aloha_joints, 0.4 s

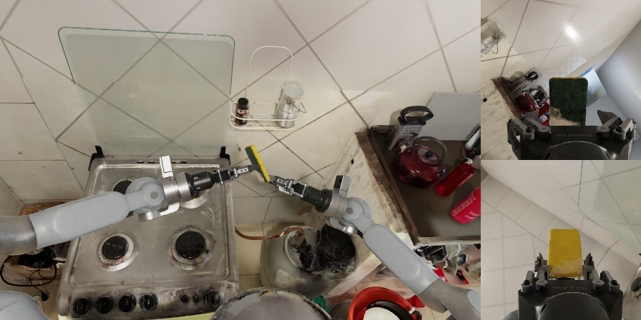R joints -31 25 -21 97 116 -27 -49, 477 -120 276, 27 92 28, 57 8 -81, 52. L joints 152 40 -94 -103 -141 1 32, 499 -93 294, 26 -96 9, -58 -8 81, 96. Camera 1 58 957, 61 -13 -78, -9 -99 10
[2.651, 0.702, -1.648, -1.802, -2.456, 0.010, 0.566, 0.95, -0.533, 0.440, -0.361, 1.695, 2.023, -0.477, -0.863, 0.51]

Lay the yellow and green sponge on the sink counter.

[2.652, 0.701, -1.648, -1.804, -2.459, 0.003, 0.560, 1.00, -0.533, 0.439, -0.359, 1.677, 2.008, -0.476, -0.870, 0.12]
